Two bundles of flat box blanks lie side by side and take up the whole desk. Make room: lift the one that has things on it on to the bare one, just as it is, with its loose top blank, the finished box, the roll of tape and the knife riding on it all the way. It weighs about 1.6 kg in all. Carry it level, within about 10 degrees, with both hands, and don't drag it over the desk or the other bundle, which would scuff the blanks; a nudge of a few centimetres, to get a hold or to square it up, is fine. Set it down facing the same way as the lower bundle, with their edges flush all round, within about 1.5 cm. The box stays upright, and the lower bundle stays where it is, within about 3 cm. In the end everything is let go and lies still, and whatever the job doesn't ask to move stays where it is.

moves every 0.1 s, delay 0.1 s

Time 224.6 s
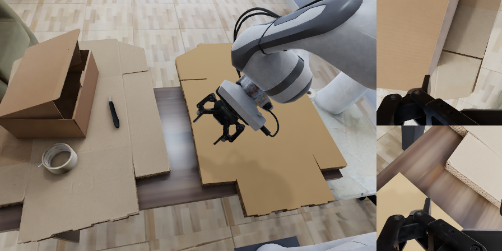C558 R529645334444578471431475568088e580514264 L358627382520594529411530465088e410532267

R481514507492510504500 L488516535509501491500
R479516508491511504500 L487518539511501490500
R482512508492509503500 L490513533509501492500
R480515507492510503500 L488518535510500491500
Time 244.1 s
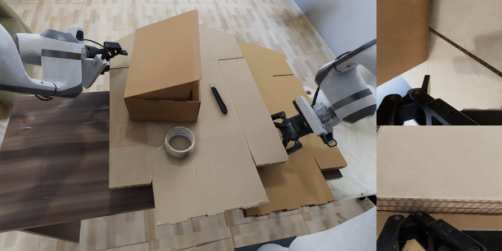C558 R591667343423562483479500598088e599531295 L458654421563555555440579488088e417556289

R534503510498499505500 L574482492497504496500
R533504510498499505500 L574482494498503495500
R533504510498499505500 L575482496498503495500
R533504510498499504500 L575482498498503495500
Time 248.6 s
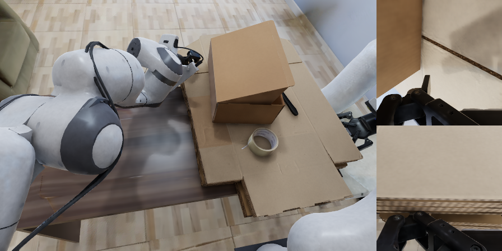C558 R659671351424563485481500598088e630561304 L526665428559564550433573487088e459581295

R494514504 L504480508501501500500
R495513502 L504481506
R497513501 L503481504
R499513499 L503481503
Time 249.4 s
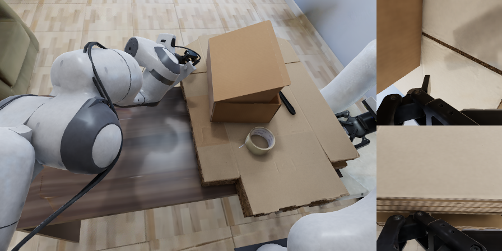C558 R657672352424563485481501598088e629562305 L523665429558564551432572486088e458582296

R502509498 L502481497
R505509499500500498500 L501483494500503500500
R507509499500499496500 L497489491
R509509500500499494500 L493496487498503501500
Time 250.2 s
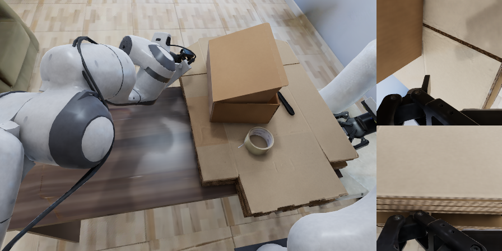C558 R657673352423563485482501598087e630563305 L519664429558563551433573486088e455579296

R519519501501499493500 L493485482498502501500
R521522501501499493500 L493484482
R523524501501499493500 L492485482
R524526501501499493500 L491486482
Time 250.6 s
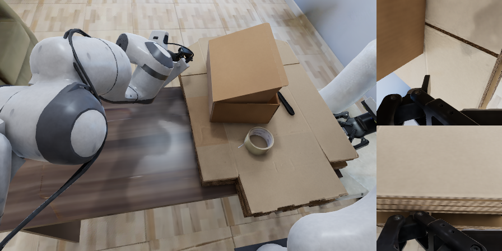C558 R657673352423563485482501598087e630563305 L517661428559563550433573486088e453575296

R526529501501499493500 L491487481
R530529502501500492500 L492483479
R534530502501500492500 L493480477
R538531503500500491500 L494476475
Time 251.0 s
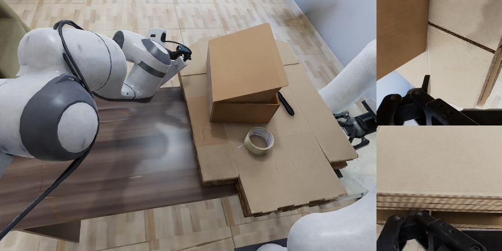C558 R658673352423562485481501598087e631565305 L516658426559563550433573486088e451569295

R540531502500500491500 L494475473
R540522502500500491500 L494479474499502502500
R540512501500500491500 L493484476499502503500
R533496499499500493500 L492488477499501503500
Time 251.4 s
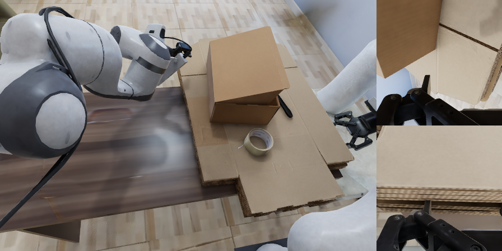C558 R664674354425565486482501598087e633568305 L515652423559563550433573486088e450564293

R526483498499499495500 L493491478
R520477497498498497500 L494492479
R515481495498497497500 L495493482
R512484494498498498500 L494493484
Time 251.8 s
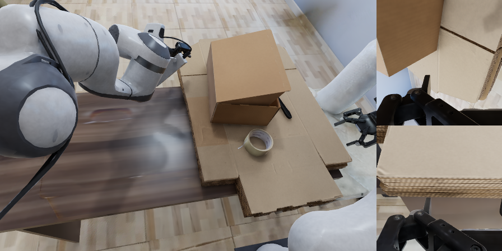C558 R671669356427567487483500599087e635569304 L515650420558564550433573486088e448560291

R510487492498498498500 L494493485
R509488491498498498500 L494493486
R509489491498498498500 L495493486
R508489491498498498500 L495493487
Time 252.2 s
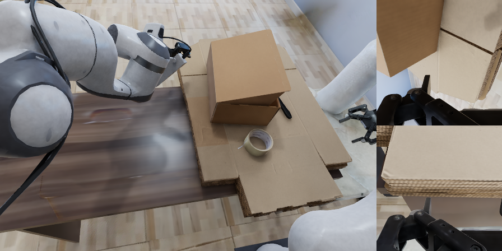C558 R672666356427567487483501599087e636569303 L514650419558564550433572486088e448558291

R508490491498498498500 L496493487
R508490491498498498500 L496494487
R507491491498498498500 L496494487
R506493491498498498500 L495494488
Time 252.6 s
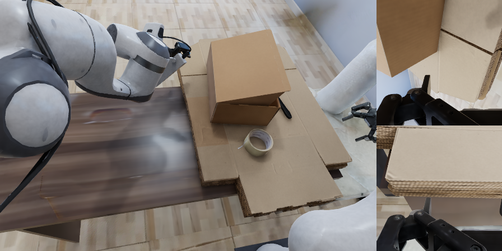C558 R674663356427567487483501598087e636569303 L514649418558564550433572486088e448557290

R505496491 L495495489
R505498490 L495495489
R504499490 L496495489
R504500490 L496495490
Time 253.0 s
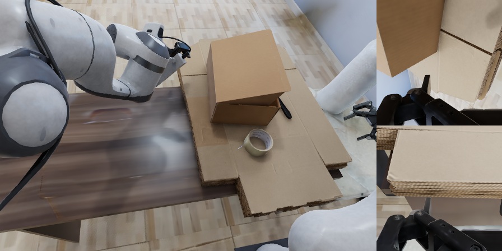C558 R674662357427567486482501598087e636569302 L514649417558564550432572486088e447556290

R504500490 L497495491
R503499492 L498497493
R501499495 L498499495
R500499497 L499501498
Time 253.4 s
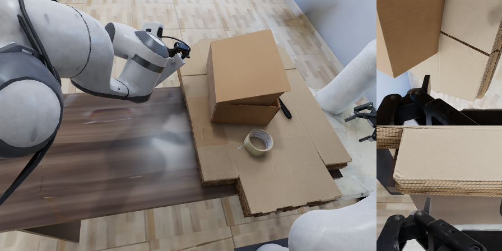C558 R675662355428568484481503598087e637569302 L513647415558565549432572486088e447554289

R498500498
R498500499 L500501502
R498501499 L501501502
R498501500 L501501503
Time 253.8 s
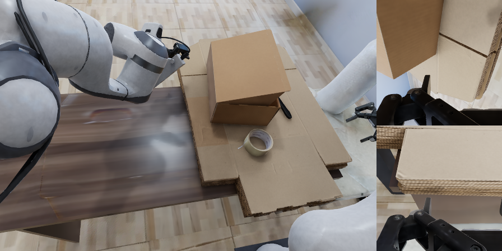C558 R675661354428568484481503598087e636568302 L513648414558565549431571486088e447553289

R498501500 L501501503
L501500503
L501501503
R501501502 L501501503
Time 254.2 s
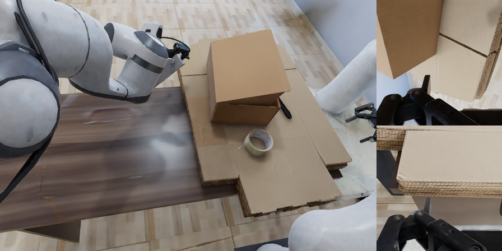C558 R675661354428567484481503598087e636568302 L513648414558565549431571486088e447553289

R501501502 L501500503
R501502501 L501500503
L501500503
L501501503
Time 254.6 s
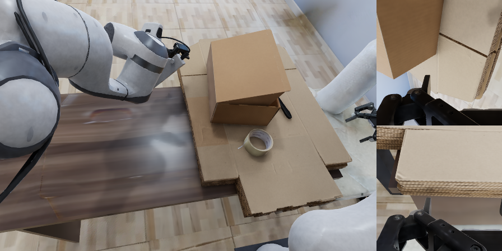C558 R675661354428568485481503598087e636568302 L513648415558565549431571486088e447553289

L501501502
L501501502
L501501501
hold
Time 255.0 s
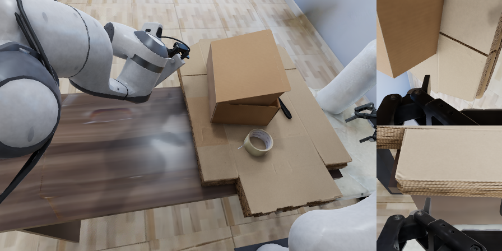C558 R675662354428568484481503598087e636568302 L512648415558565549431571486088e447554289

hold
hold
hold
hold
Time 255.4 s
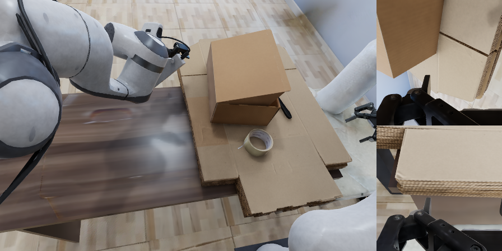C558 R675662354428568484481503598087e636568302 L513648415558565549432572486088e447554289

hold
hold
hold
hold
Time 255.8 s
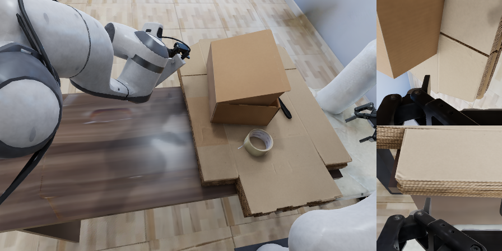C558 R675662354428568484481503598087e636568302 L513648415558565549432572486088e447554289

hold
hold
hold
hold
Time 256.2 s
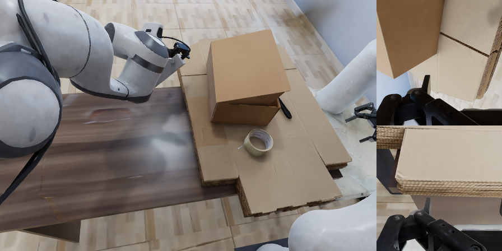C558 R675662354428568484481503598087e636568302 L513648415558565549432572486088e447554289

done
